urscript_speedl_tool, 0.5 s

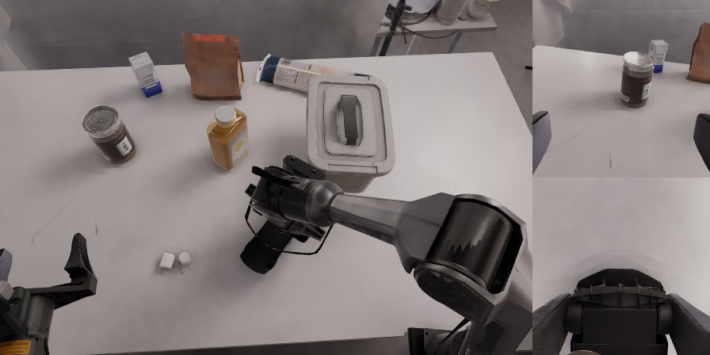R 44 691 275, 14 97 19, 81 0 -59, 66. L -327 529 159, -18 21 96, 98 -4 19, 100. Camera 739, 0 88 47, 100 0 0

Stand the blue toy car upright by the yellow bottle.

speedl(in_tool([-0.028, -0.050, -0.132, 0.49, -0.76, 0.26]), a=5) # right
rq_move(191) # right
speedl(in_tool([0.018, 0.079, 0.001, -0.19, -0.47, -0.90]), a=5) # left
rq_move(0) # left
